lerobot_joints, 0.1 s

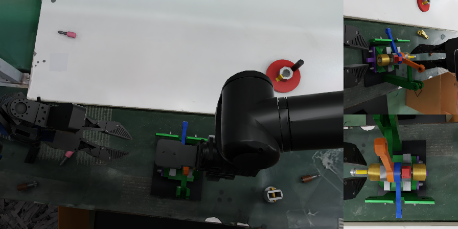R joints -110 -30 111 -129 -120 68 -20, 245 -83 90, -5 -1 -100, 100 -2 -5, 22. L joints 0 79 -10 -138 37 28 -56, 267 125 134, -8 -71 -70, -99 11 0, 28. Camera 203 9 893, 18 2 -98, 9 -100 0
{"right_j1.pos": -110.2, "right_j2.pos": -29.9, "right_j3.pos": 110.5, "right_j4.pos": -128.5, "right_j5.pos": -120.3, "right_j6.pos": 68.0, "right_j7.pos": -20.0, "right_grip.pos": 20, "left_j1.pos": 0.4, "left_j2.pos": 78.7, "left_j3.pos": -10.0, "left_j4.pos": -138.1, "left_j5.pos": 36.5, "left_j6.pos": 28.2, "left_j7.pos": -56.1, "left_grip.pos": 26}

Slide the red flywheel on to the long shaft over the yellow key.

{"right_j1.pos": -112.5, "right_j2.pos": -30.3, "right_j3.pos": 109.1, "right_j4.pos": -128.7, "right_j5.pos": -122.2, "right_j6.pos": 69.1, "right_j7.pos": -19.2, "right_grip.pos": 22, "left_j1.pos": 0.4, "left_j2.pos": 78.7, "left_j3.pos": -10.0, "left_j4.pos": -138.1, "left_j5.pos": 36.5, "left_j6.pos": 28.2, "left_j7.pos": -56.1, "left_grip.pos": 27}
